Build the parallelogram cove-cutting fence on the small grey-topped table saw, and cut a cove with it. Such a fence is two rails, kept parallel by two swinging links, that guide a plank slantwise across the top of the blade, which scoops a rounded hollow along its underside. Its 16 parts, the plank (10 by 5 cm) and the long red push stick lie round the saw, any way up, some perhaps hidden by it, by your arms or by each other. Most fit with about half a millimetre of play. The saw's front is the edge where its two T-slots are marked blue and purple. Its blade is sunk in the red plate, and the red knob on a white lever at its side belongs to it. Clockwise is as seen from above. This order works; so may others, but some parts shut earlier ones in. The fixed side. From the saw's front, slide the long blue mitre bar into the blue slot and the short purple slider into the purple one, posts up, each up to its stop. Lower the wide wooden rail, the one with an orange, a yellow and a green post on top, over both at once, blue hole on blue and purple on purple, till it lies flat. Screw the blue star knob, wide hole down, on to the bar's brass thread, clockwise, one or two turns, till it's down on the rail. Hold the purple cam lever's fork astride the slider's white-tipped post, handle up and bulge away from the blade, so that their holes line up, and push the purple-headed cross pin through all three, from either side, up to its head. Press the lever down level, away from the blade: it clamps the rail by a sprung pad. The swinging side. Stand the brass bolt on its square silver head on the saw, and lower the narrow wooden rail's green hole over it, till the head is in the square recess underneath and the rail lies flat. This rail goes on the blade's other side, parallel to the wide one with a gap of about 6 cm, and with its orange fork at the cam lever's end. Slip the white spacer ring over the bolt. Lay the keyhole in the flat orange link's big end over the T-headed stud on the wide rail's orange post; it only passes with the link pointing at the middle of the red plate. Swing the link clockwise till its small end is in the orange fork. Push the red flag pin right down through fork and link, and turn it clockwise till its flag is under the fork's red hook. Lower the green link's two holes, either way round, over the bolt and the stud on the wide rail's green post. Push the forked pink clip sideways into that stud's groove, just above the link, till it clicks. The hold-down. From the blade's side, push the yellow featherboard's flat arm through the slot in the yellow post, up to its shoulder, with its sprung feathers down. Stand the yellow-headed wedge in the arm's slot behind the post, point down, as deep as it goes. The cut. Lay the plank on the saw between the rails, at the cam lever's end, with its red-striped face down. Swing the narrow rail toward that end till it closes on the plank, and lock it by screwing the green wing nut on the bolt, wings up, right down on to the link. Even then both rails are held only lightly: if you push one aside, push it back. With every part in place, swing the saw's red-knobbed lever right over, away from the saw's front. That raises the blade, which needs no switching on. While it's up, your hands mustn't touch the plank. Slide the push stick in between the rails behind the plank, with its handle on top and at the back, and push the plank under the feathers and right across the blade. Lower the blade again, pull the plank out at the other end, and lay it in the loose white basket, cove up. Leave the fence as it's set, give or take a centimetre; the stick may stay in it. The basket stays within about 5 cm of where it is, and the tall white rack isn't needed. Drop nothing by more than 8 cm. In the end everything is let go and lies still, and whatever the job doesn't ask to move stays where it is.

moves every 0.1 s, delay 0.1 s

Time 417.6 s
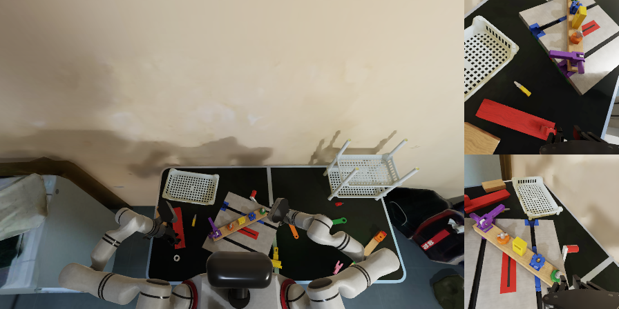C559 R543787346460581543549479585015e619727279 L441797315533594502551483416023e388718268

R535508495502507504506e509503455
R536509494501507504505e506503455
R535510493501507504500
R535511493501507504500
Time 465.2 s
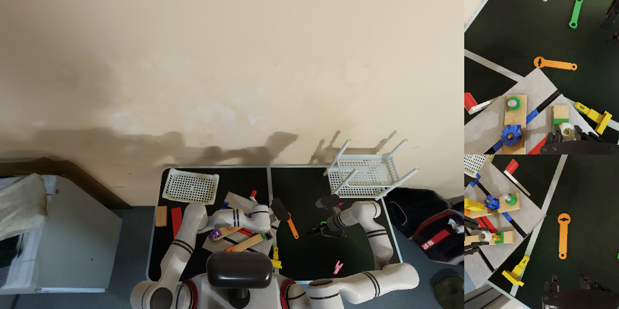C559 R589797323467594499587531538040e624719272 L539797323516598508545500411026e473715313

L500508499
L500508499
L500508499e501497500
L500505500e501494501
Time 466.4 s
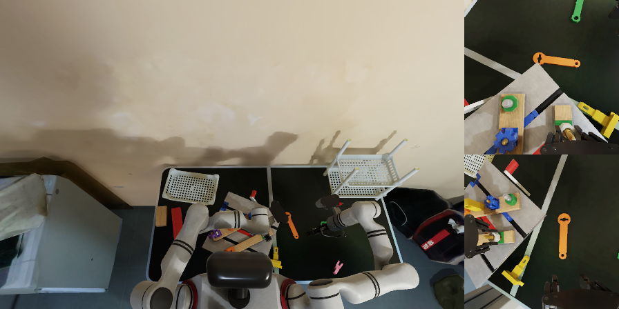C559 R589797323467594499587531538040e624719272 L539805323516598508545500411026e473716313

L500506501
L500505500
L500504499
L500504499
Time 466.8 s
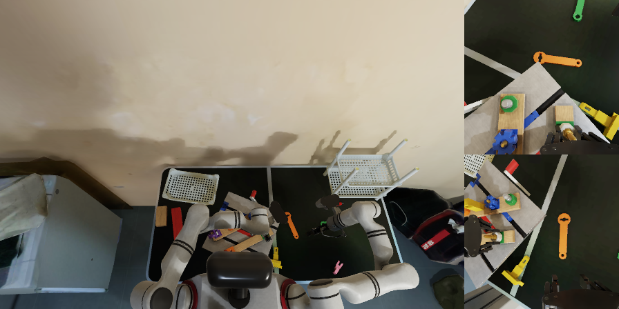C559 R589797323467594499587531538040e624719272 L539806323516598508546500411026e473716312

L500504499
L500504499e503495500
L500503499e502494500
hold
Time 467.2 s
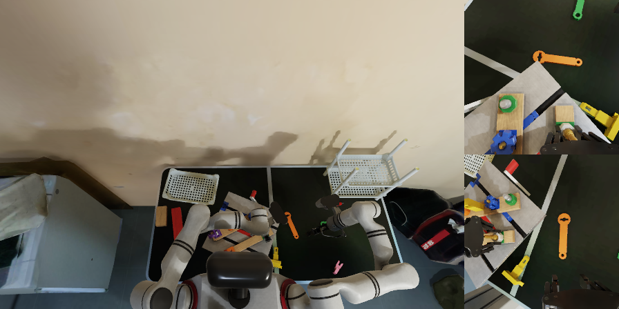C559 R589797323467594499587531538040e624719272 L539808323516598508545500411026e473715312

L500500500
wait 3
L500500500500500500514
L500500500500500500510
L500500500500500500508
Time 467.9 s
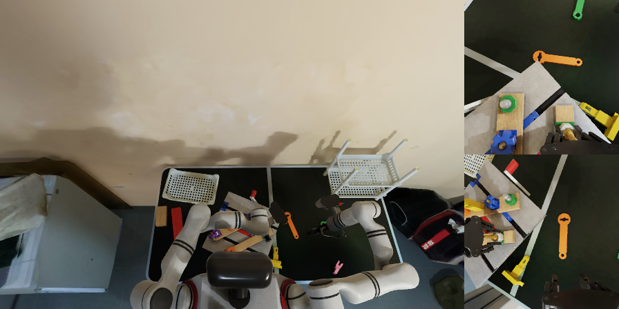C559 R589797323467594499587531538040e624719272 L539808323516598508545500411026e474715313

hold
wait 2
L499492499
L498485499
L497478498
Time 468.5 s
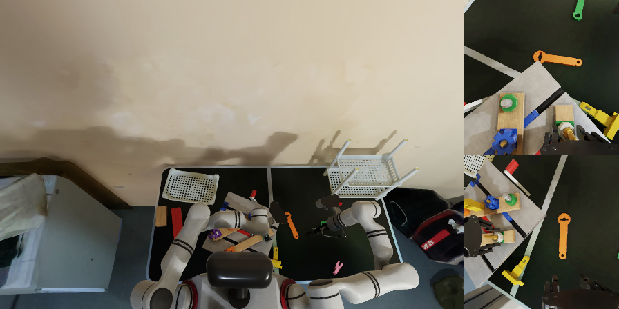C559 R589797323467594499587531538040e624719272 L539806323516598508546500411035e473714313

L495475498
L496477498
L497482499
L499490499
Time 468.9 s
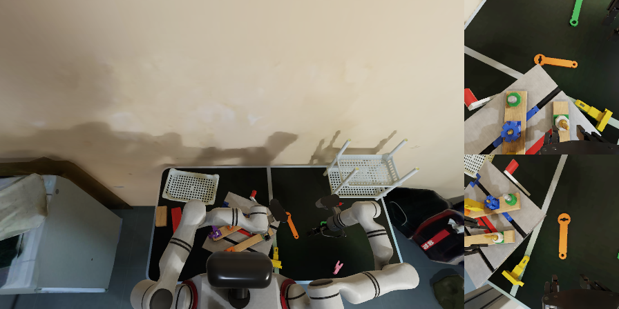C559 R589797323467594499587531538040e624719272 L537797322516598508546500411035e471709315

L500497500
L500500499
hold
R499502500507502500500 L498491499501504500500
R498504501514504500500 L496482500503508500500
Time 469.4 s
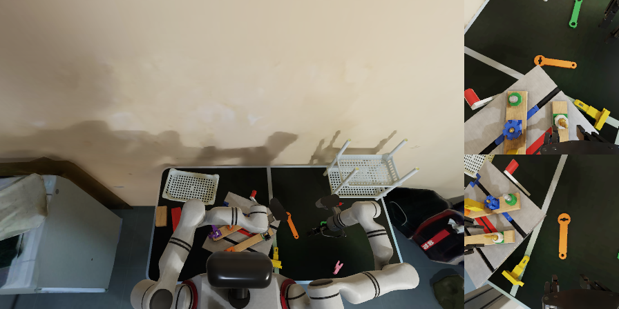C559 R589797323467594501587530539040e625720270 L537795322516598508545500410035e470707315

R499511498516505500500 L487479503505512499500
R496516498517505500500 L478483504506515499500
R493520498517505500495 L469489507506514500500
R492522499518506500495 L466493508506513501500
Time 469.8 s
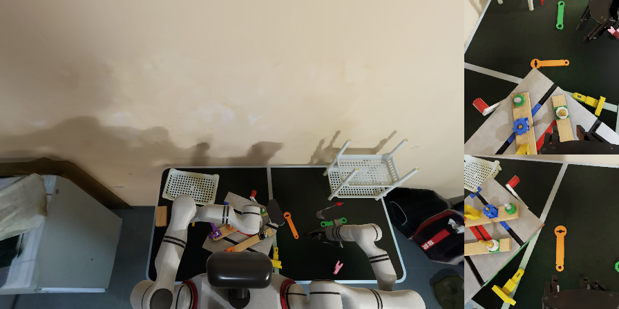C559 R587801323467591525589521540040e624725251 L531788322519598511527506404035e462703317

R491524501518506500494 L465497508505511501500
R489525501518506500500 L465498508504510500500e461505503
R489525503518506500500 L465500507504509500500e460507501
R489525504518507501500 L465501507504507500500
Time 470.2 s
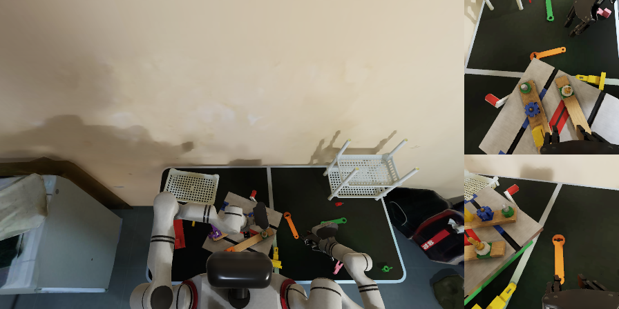C559 R584810324470582550591510539034e613735231 L517786325520597515511513401035e448702319

R492524506518507501500 L465501507504507500500
R494523508518508501500 L465502507504508500500
R496519510512507502500 L465503507504508500500
R497517510505505502500 L465504506503507501500
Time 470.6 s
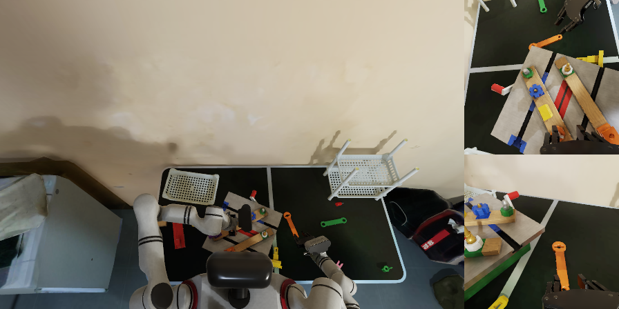C559 R581820327474567570594500535034e598743220 L504787327522596518498519402035e433703317

R498508508502502501500 L465504506503506501500
R497502504 L465504506503506500500
L464504506504507500500e462506481
L464505506504507501500e464506478
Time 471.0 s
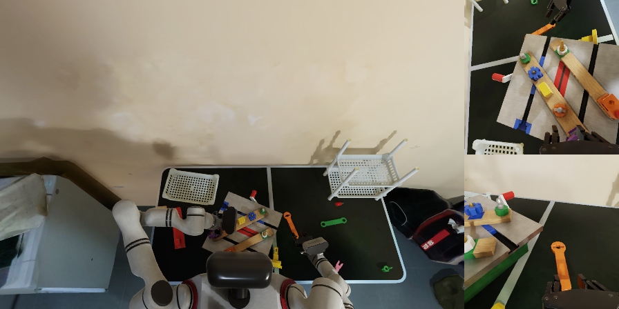C559 R580823329475564572595500532034e595745220 L490788329523595520487524404035e418703311

L466505506503506501500
L466505506503506500500
L466505505504506500500
L465506504504506501500
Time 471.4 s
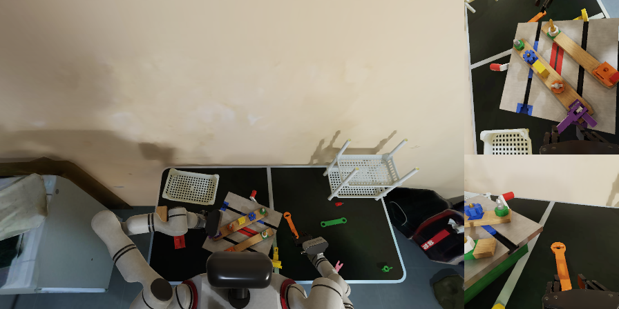C559 R580823329475564573595501532034e595746220 L476790331525594523476529407035e405703301

L466505506504507501500
L465505506503507501500
L465506506504506501500
L465506505504507501500e481499470
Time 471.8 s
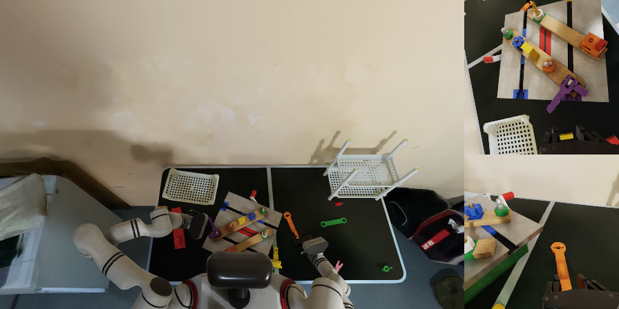C559 R580823329475564573595501532034e595746220 L462792333526593525465533413035e395700290

L466506505504508501500e484500471
L470506504504506501500
L479505502503504500500
L483503502503505500500
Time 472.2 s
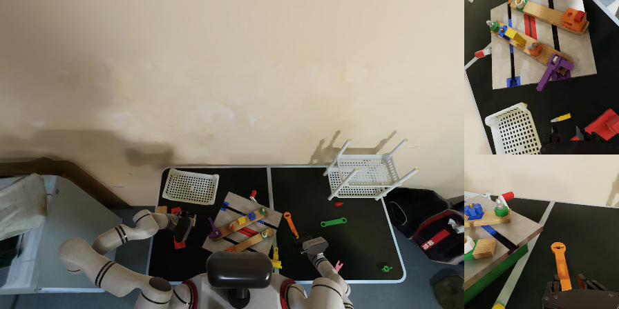C559 R580823329475564573595501532034e595746220 L450795335527592528454538420035e390699279

L485503503503505501500
L486503502503504501500
L489502501502504501500
L491502501502503501500
